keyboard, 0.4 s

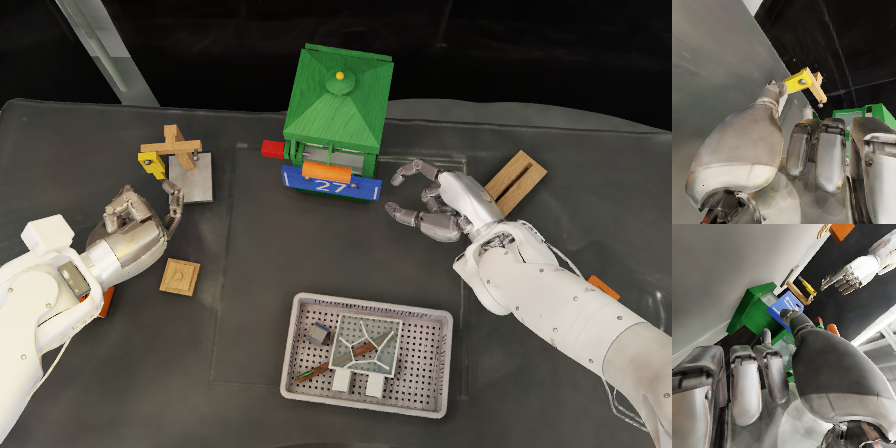R 90 880 327, -85 48 21, -25 -3 -97, 30, tips -49 -74 199, -46 -112 198, -25 -77 96, -5 -80 91, 13 -87 82. L -271 815 313, -6 25 97, 99 -11 9, 44, tips -49 69 197, -48 122 198, -25 77 98, -4 79 93, 14 85 83. Camera 950, 0 95 30, 100 0 0

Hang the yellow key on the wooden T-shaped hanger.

R> d11 r15 s2 z2 L> z3
